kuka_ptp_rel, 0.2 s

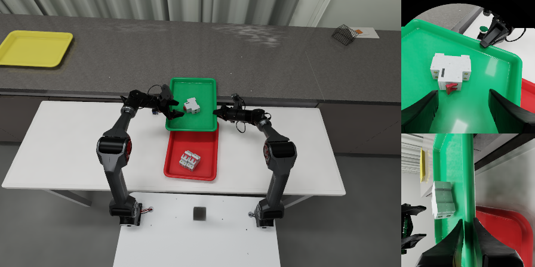R joints 5 119 -79 83 51 -33, 470 -84 119, 38 81 -44, 0 -48 -88, 11. L joints -3 117 -92 -62 62 85, 457 103 168, 29 -76 -58, -91 -40 7, 67. Camera -140 9 1001, 48 -1 -87, 1 -100 2

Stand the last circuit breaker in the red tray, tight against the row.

R: GRIP(0.0)
L: PTP_REL {A1 1.13, A2 0.96, A3 0.56, A4 -3.46, A5 0.80, A6 5.36}
L: GRIP(68.0)
